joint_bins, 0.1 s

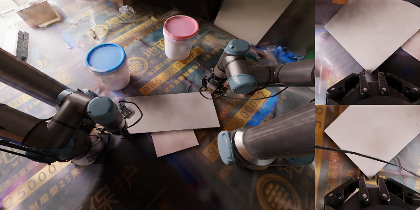R joints 91 -89 144 -146 -91 40, 325 -245 16, 0 -1 -100, 62 78 -1, 38. L joints -20 -133 165 -120 -92 109, 75 217 16, -1 4 -100, -62 -79 -3, 37. Camera -64 32 651, 43 3 -90, 2 -100 -2

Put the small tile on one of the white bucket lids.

128 128 128 128 128 128 117 128 128 128 128 128 128 117
